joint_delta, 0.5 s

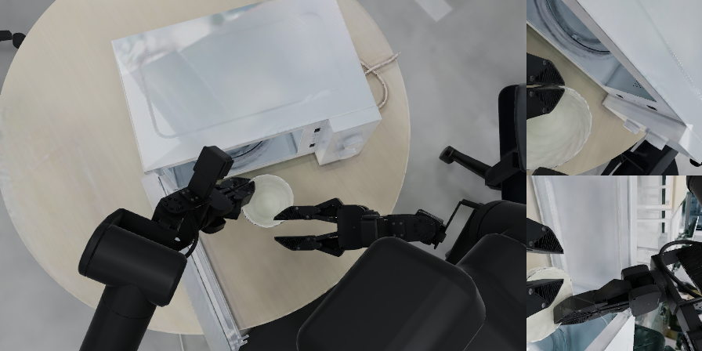R joints 60 -18 7 -156 17 15 31, 247 -48 223, 64 67 -37, 76 -63 16, 31. L joints -47 33 -51 -125 48 79 -26, 348 -52 191, -1 -65 -76, -97 -17 16, 5. Camera 184 55 1097, 17 -16 -97, -67 -74 0

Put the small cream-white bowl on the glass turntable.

R401483571571506530458499 L500500500500500500500495
